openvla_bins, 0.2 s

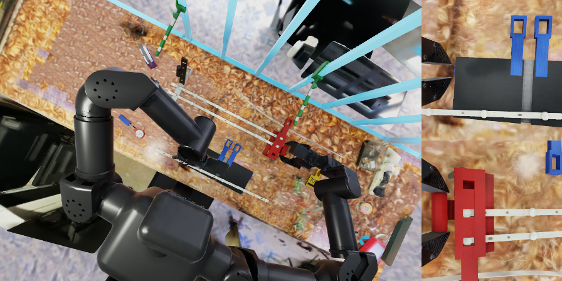R 354 49 983, -32 -17 93, 45 -89 -1, 56. L -60 46 910, -1 -3 100, -43 90 2, 19. Camera 996, 0 2 -100

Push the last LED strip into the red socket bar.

128 128 128 128 128 128 36 126 136 129 128 128 128 49
